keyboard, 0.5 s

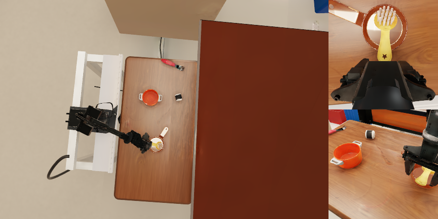R -90 1230 -61, 2 100 -1, -18 -1 -98, 48. Camera 1300, 0 100 8, 100 0 0

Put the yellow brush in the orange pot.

> a2 f3 w1 e1
